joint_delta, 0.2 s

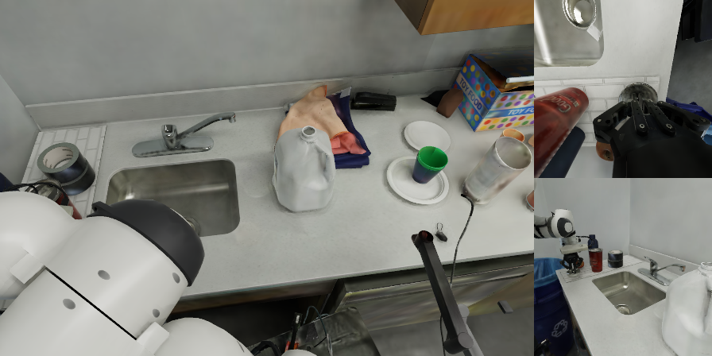R joints 35 19 4 -115 -3 134 -37, 469 376 33, -1 -1 -100, -98 21 1, 11. Camera 15 -5 824, 56 -19 -80, -33 -94 0

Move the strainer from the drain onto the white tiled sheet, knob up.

R502515499520499499503489
